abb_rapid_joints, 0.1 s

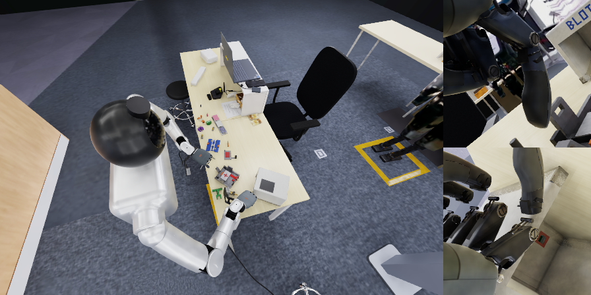R joints -34 -33 65 -83 46 12 13, 408 -216 26, 14 -14 -98, 83 55 4, 27, tips 22 90 50, 6 144 131, -22 86 78, -43 102 82, -63 120 75. L joints -22 24 -72 -109 -74 -26 16, 258 61 94, 42 -1 -91, -51 83 -24, 28, tips 20 -59 62, 15 -135 136, -18 -101 59, -38 -117 63, -56 -130 67. Camera 177 -462 1081, 19 52 -83, 94 -34 0
T_ROB_R: MoveAbsJ [-33.6,-32.6,64.6,-83.1,45.7,12.3,12.7], vmax, fine, tool0;
T_ROB_R: g_MoveTo 26.8;
T_ROB_R: Set_thumb [21.8,90.0,50.3];
T_ROB_R: Set_index [6.3,143.5,130.5];
T_ROB_R: Set_middle [-22.4,86.5,78.2];
T_ROB_R: Set_ring [-43.2,102.2,81.5];
T_ROB_R: Set_little [-62.8,119.5,75.4];
T_ROB_L: MoveAbsJ [-21.7,24.1,-72.2,-109.2,-73.6,-26.4,16.0], vmax, fine, tool0;
T_ROB_L: g_MoveTo 28.1;
T_ROB_L: Set_thumb [20.0,-59.3,62.3];
T_ROB_L: Set_index [14.6,-135.4,136.3];
T_ROB_L: Set_middle [-18.1,-101.5,58.8];
T_ROB_L: Set_ring [-37.5,-117.3,63.5];
T_ROB_L: Set_little [-55.6,-129.6,67.2];

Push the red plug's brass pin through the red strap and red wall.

T_ROB_R: MoveAbsJ [-33.4,-32.7,64.8,-83.3,46.2,11.9,12.9], vmax, fine, tool0;
T_ROB_R: g_MoveTo 0.0;
T_ROB_R: Set_index [6.0,133.1,126.6];
T_ROB_L: g_MoveTo 34.1;
T_ROB_L: Set_thumb [20.1,-59.4,62.5];
T_ROB_L: Set_index [14.5,-134.6,135.9];
